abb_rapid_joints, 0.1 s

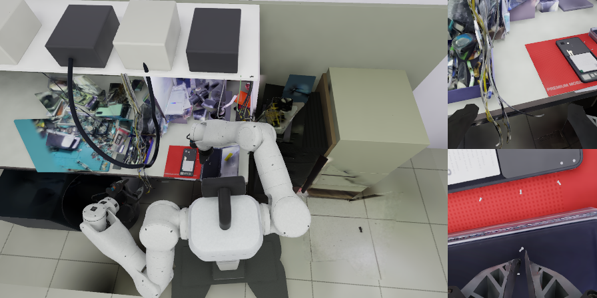R joints 12 -102 -50 -66 110 49 15, 420 80 41, 0 0 -100, 94 -34 0, 10. L joints 122 -79 -153 -120 2 29 -82, 260 410 154, 76 -30 -58, -38 -92 -2, 82. Camera -175 -7 1257, 47 0 -88, -5 -100 -2
T_ROB_R: MoveAbsJ [11.6,-102.3,-50.5,-66.2,109.8,48.9,15.0], vmax, fine, tool0;
T_ROB_R: g_MoveTo 9.8;
T_ROB_L: MoveAbsJ [122.3,-79.0,-152.7,-120.2,1.7,28.6,-82.1], vmax, fine, tool0;
T_ROB_L: g_MoveTo 82.2;

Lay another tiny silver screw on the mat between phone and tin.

T_ROB_R: MoveAbsJ [11.5,-103.7,-52.2,-65.3,111.0,47.8,15.5], vmax, fine, tool0;
T_ROB_R: g_MoveTo 8.8;
